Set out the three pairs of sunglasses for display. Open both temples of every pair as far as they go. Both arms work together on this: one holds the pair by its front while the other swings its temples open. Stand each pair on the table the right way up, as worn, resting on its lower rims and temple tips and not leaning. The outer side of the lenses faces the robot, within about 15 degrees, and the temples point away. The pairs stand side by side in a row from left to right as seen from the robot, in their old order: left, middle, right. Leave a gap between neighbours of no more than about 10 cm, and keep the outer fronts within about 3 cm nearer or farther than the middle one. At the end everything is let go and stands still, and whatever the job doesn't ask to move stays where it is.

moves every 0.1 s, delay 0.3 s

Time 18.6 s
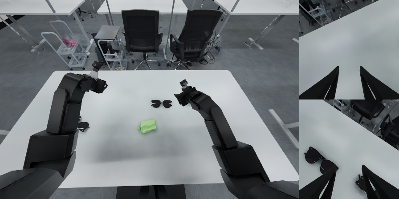C560 R547615326470564571578473557056e597599225 L437602331509582556591517461044e409591235

R488513496493485488500 L514495503491517504500
R488513496493484488500 L516494504492516503500e482471529
R490515496492485487500 L514495503492516504500e480466529
R490515496492485487500 L509495502493517507500
R489515496493485488500 L513495503492516504500
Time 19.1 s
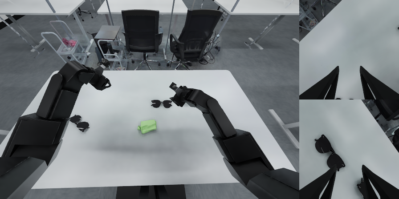C560 R540620324466577554553468579056e601596237 L446599331520590539574513434044e400580247

R490515496493485488500 L517496502491516503500e495472531
R490515496493486489500 L516496504493514503500e493467531
R491512498494488490500 L508495503495512505500
R493510497494491492500 L503496502495508503500
R493506498496495496500 L503499501496505501500e495478514
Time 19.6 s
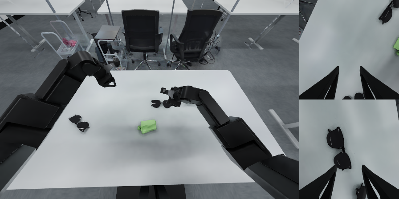C560 R534626321472589536525470592056e601592249 L455598330522595520549507413044e396568260

R494506498497495497500 L501499502497504502500e494476513
R495507497497494496500 L498497502497505503500
R493507498497493495500 L503496503497506502500
R492506498497493496500 L506496502497506501500e500480516
R493506498496494495500 L508497502497506501500e500475517
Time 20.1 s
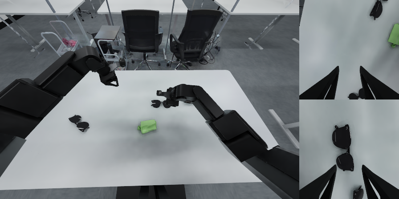C560 R532629320477593528512474596056e599590256 L457597331521597512538503408044e394558269

R496504498497496496500 L502496503498504503500
R497502500e502493509 L495498503
Re504494506 L496499501
R503502500 L497499501
R504502500 L497498501
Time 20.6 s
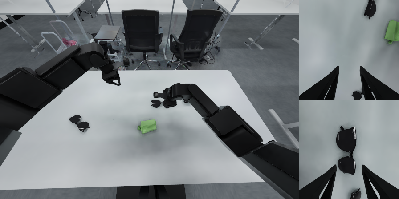C560 R529631320480595523504478597056e597589260 L460596331520598507530501405044e395552274

R504502500 L497498501e497493501
R504502500 L497498501
R504501501 L497497502
R503500501 L500499501
hold
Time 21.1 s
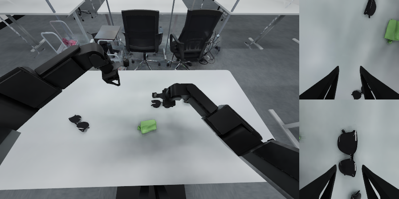C560 R528631319480596522502478598056e597588261 L459596331519598506530500405044e394551274

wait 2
R497508503
R494515505
R495514504
R492512502
R489509503
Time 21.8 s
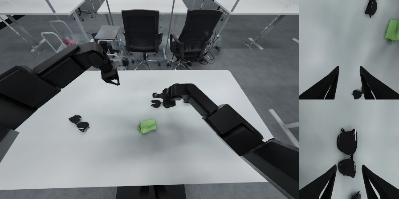C560 R529633320480595522502478598056e597588262 L459596331519598506531500405044e394550274

R489509502
R491506502
R492505502
R491505502
R491505501
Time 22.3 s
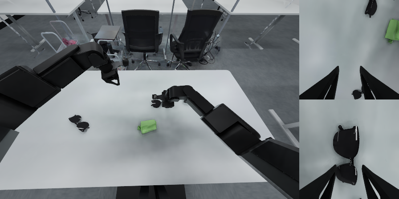C560 R529639322481596522503479598056e596588262 L459596331519598506531500405044e394550274

R491505501
R492504501
R493501500
R493499500
R492498500
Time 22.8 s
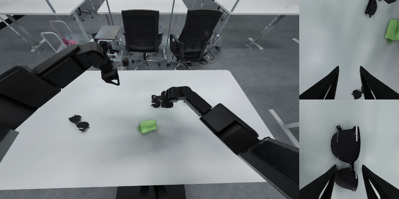C560 R528642323481596522503479598056e594588263 L459596331519598506531500405044e394550274

R492498500
R492498500
R494498500
R498499500
hold
hold
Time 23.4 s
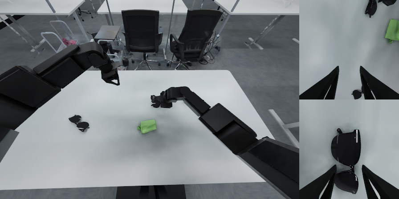C560 R526643322481596521502479598056e593589263 L459596331519598506531500405044e394550274

R498499500500501500495
R497500501500501500495
R496500500500500501491 Le497489502
R499500500500500500491 Le497489502
R501503500500500500491 L496498499
R500505501500500500491
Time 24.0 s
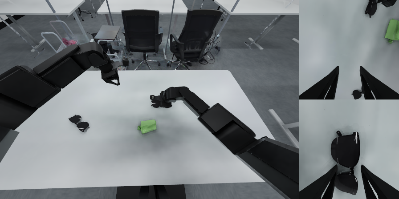C560 R525643323480596522503478598049e593589264 L460596331521598506531499405044e394550274

R501505500499501500491 Le496489501
R500502500499501500491 Le497488502
R500499500500500500491 L498500499
R500499500500500500491 L501498501
R501500500500500500491 L502498501
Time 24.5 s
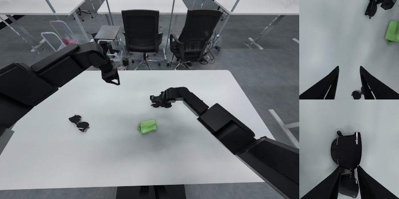C560 R525644323481596522503478598032e592589264 L459597331519598506531499405044e393547275

R501500500500500500495 L502498501
R501500500500500500495 L502498501
R500485500503500500495 L501499498
R499470502505499500505 L501499495
R495462502507498503500 L501498493e495484501
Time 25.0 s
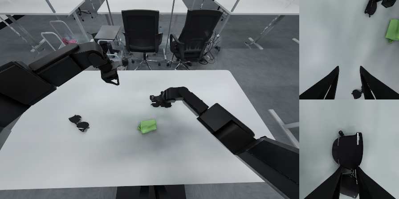C560 R525644323480596522503478598029e592589264 L459596332519598506531500405044e393545276

R497466506512498503500 L516499493e501484509
R501471508515498503500 L527498496
R503478505513498502500 L533498496
R501483501512497502500 L540499494500504499500
R499483501513497502500 L538499496e519491522
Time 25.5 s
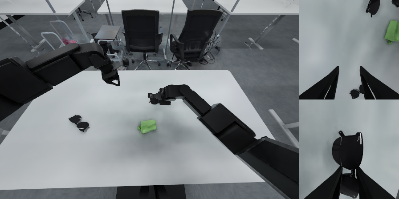C560 R522632325478592533500466594029e593589263 L461596330518598506534500406044e393541277

R499485499511497501500 L534499497e517486522
R498486499512496501500 L534497497501504501500
R498485500515496502500 L538499497
R500489497511497501500 L533502495
R499491496511496501500 L533502495e522491519
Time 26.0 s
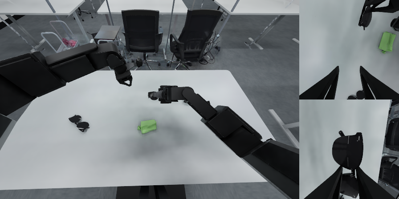C560 R520623329473580554497443582029e597588261 L478595330519598507534500406044e402540287

R497489501515495502500 L532503498e524487520
R500494497509497501500 L524500498
R500497496510497500500 L521503499
R497494500516496502500 L513510500
R497499498516495502500 L512513502e514494510
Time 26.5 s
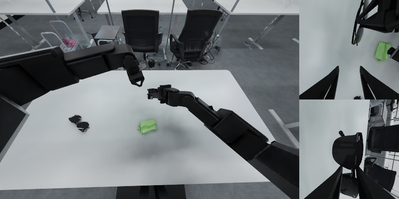C560 R518617330468565569494426567029e600588258 L494595329520598507531500405044e411538294

R498503498516495501500 L514515502e516493511
R498507499516495501500 L510511503
R501513500514497500500 L509508505
R504516498507499498500 L505506504
R503515499506498499500 L504507502
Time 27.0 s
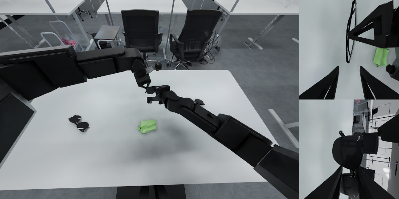C560 R513611333458536583495407537029e602589256 L499600329520598506530500405044e417537298

R500507502512497501500 L504508501e508495505
R501512501509498500500 L505508500e508495505
R501517499508498499500 L503505501
R497511500511497500500 L504502503
R496511501509498501500 L505502503
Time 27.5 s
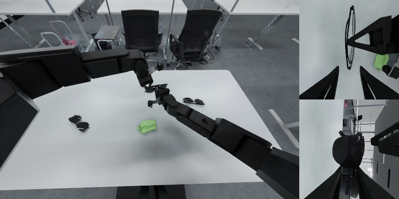C560 R514613334454519587494402519029e601590254 L501602330521598506530500405044e419537299

R498511500 L504501502
R501510498 L502501502
R500504497 L502501501
R499502497 L502501501
R500502497 L502501501
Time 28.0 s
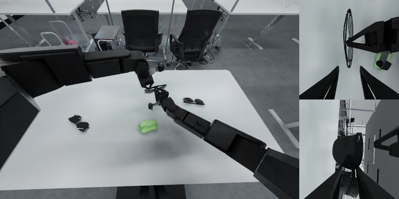C560 R513617336452506587494400504029e599591254 L502603330520598506530500405044e421537300

R500502497
R500501497
R500500499
hold
hold
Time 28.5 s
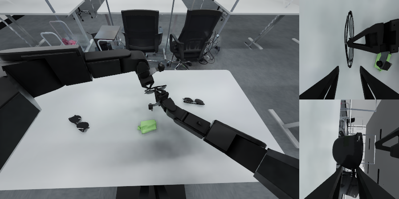C560 R513618335452507587494400504029e599591253 L502603330520598506531500405044e421537300

L503505500500500500460
L506509500500500500460
L508512500500500501469
L507512500500500501489
L504512498
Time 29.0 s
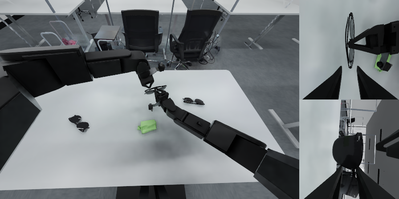C560 R513618335451507587494400504029e599592253 L503604331521598507531500405022e422537301

L503511497
L502511498
L504511498
L503510497
L502510497
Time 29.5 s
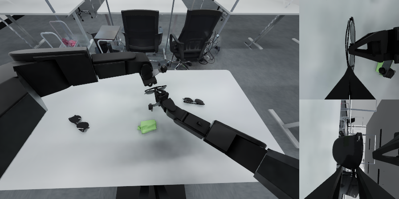C560 R513618335451507587494400504029e599592253 L506607332520598508531501405000e426539302

L501510497
L499509497
L499507497
L499505497
L499504497
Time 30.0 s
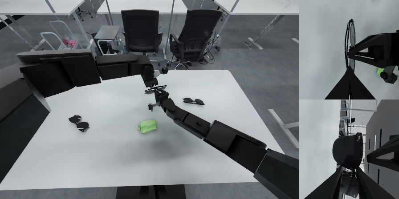C560 R513618335451507587494400504029e599592253 L508610332520598507531501405000e427540302

L499504497
L499504497
L500503497
L499501499
hold
hold
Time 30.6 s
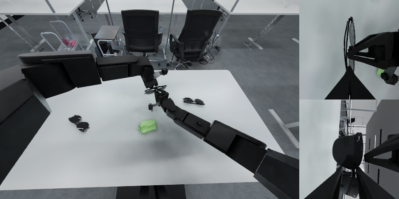C560 R513618335451507587494400504029e599592253 L508611332520598507531501405000e427541302

L499502499
L499504497
L499507497
L499508497
L499510499
L500512501
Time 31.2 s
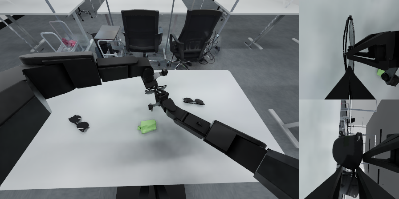C560 R513618335451507587494400504029e599592253 L508612331520598507530501405000e428542302

L501512501
L502511502
L500509506
L498508511
L499504524
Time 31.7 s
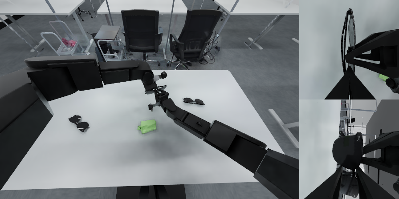C560 R513618335451507587494400505029e599592253 L508617331520598507531501405000e429544302

L502501534
R499498500 L506497542501497500500
R497493499 L508495545501496500500
R497494499 L515492542501496500500
L523491537501497500500e540495508
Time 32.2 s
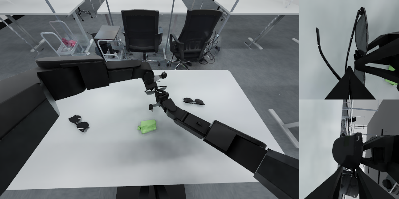C560 R514619335452508587493400506029e599592253 L510622339520598505527499404000e437545303

L518490524e526497505
L519490523502497499500
L519494524
L519493526502497501500
L518489522
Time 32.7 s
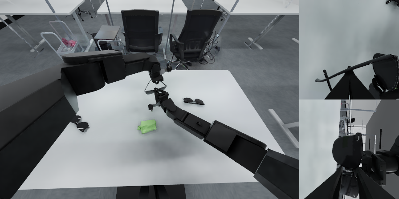C560 R513618334451507587495400505029e599592253 L518622350520598504529498404000e451544306

L506489518
L499489515502498500500
R499498499 L493488498
L487488483
R499498500 L486490473501503498500
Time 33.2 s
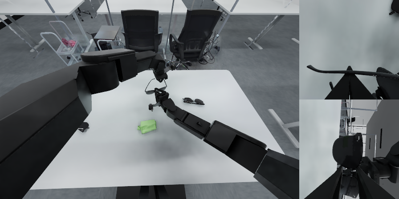C560 R513618335452507587494400505029e599592253 L525623355519598504531498405000e460543307

L479493475500502498500
L477497474
L478498477
L472496490e466506491
L470495499e470503491
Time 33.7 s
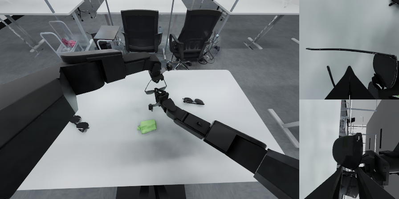C560 R513618335452507587494400505029e599592253 L517620349518598507532501405000e448543306

L477496503
L473497508
L471496512
L470495513
L469495513502497501500
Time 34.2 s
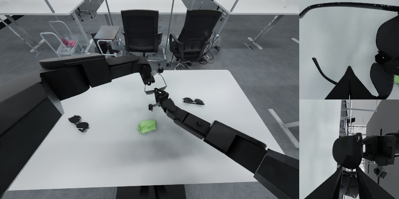C560 R513618334451507587494400505029e599592253 L504621346519598506531500405000e434545303

L483495508
R502499501 L491494505
R503499501 L500490504
R503499501 L506486504
R503499501 L506466498
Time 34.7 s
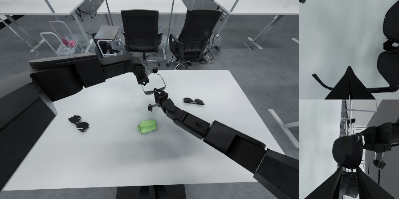C560 R512618334451507587494400505029e598592253 L496622347520598505529499404000e429544301

R502499501 L505445492
L506430490502502497500e476477497
L504428492503501497500e477474497
L506454494502501496500
L504476498503503498500
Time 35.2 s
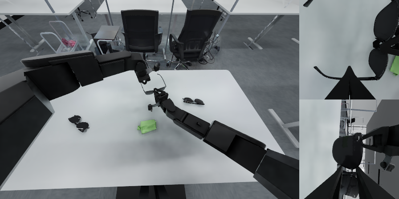C560 R512618334451507587495400505029e598592253 L496609344516599504532499405000e426542301

L500490500
L499492501
L499492502
L498492502
L498492502
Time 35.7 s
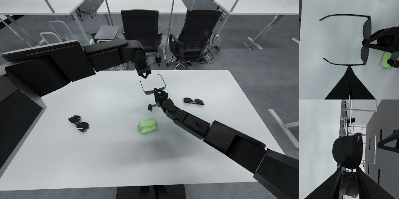C560 R512618334451507587495400505029e598592253 L498599342519598506531500405000e422537301

L499493502
L501495501
L501497500
L501498500
hold
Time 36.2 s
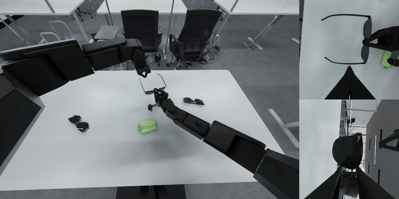C560 R512618334451507587495400505029e598592253 L498598342519598507531501405000e420536300

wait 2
R499500503498504500500 L488503494499503500540
R498501505495508499500 L475508487498506500540
R493498505495508501500 L463512484498506500540
R488493501498504503500 L475512488498503501529
R490496502497505502500 L478513487498504501516e486495492
R495500505496508500500 L477516481497507501508e484496491
R491499505496508501500 L465519478496507503500
